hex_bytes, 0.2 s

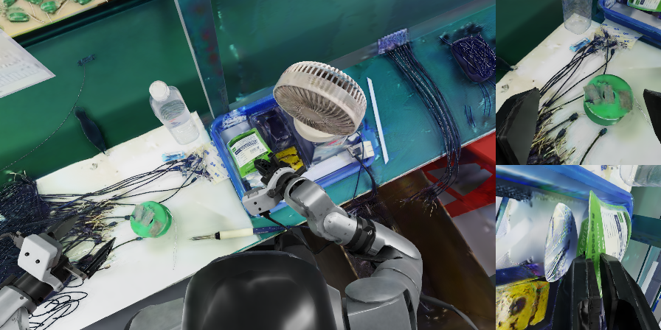R 23 637 163, -50 67 55, -46 -74 49, 6. L -285 553 16, 42 50 75, 87 0 -49, 79. Camera 720, 0 97 25, 100 0 0

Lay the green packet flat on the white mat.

90781F8017F59576BFFFF800800800800800800000
